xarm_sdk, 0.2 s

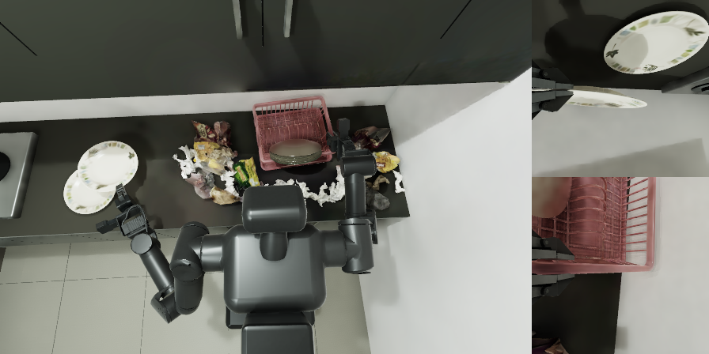R 529 -302 108, 74 10 -66, 15 -99 2, 18. L 291 639 137, 82 51 -25, 28 4 96, 3. Camera -28 18 1238, 30 -1 -95, -3 -100 0
right.set_servo_cartesian([529.2, -302.1, 108.2, 178.7, -48.6, 9.4])
right.set_gripper_position(142)
left.set_servo_cartesian([290.7, 638.9, 136.9, 104.9, -6.5, 120.4])
left.set_gripper_position(20)

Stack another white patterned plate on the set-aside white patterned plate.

right.set_servo_cartesian([529.2, -302.1, 108.2, 178.7, -48.5, 9.6])
right.set_gripper_position(78)
left.set_servo_cartesian([254.5, 698.2, 116.3, 106.7, -1.7, 129.3])
left.set_gripper_position(0)
